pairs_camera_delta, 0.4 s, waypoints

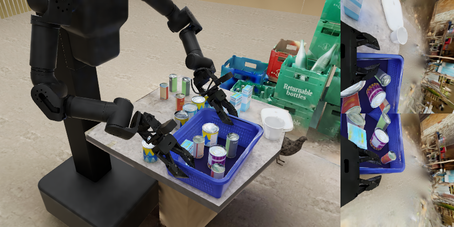R 73 219 1053, 68 73 7, -56 58 -59, 42. L 294 42 1305, 58 82 -6, -56 34 -75, 53. Camera 865, 0 -82 -57

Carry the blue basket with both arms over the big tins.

R: position x=-1 y=-19 z=-15 rotation rx=-0.2 ry=+0.1 rz=+0.0 grip=+1 | L: position x=-1 y=-19 z=-10 rotation rx=+0.1 ry=-0.1 rz=+0.1 grip=+1
